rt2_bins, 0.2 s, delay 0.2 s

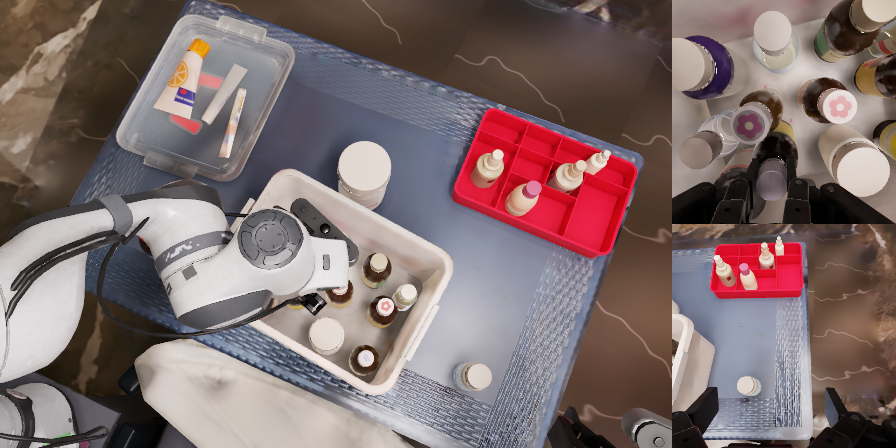R 351 -409 395, 48 1 -88, -2 -100 -2, 88. L 388 19 135, 1 -1 -100, -35 -94 0, 25. Camera 276 -107 1113, 24 10 -97, 40 -92 0

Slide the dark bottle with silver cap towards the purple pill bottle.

0 128 128 128 128 128 128 0 138 131 128 128 127 128 255
